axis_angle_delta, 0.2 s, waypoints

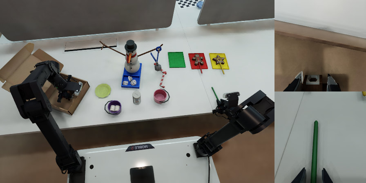R 239 -482 13, 86 6 -50, 7 -100 -1, 22. L 377 354 23, -6 -16 -98, -96 27 1, 31. Camera -101 5 824, 49 -3 -87, -11 -99 -2

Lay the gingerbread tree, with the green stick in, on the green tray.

right position: 0.0 0.0 -0.4; rotation: -0.77 -0.60 -0.23 0.2; gripper: 1.9
left position: 0.0 -0.1 -0.5; rotation: 0.11 -0.99 0.13 0.4; gripper: 2.6
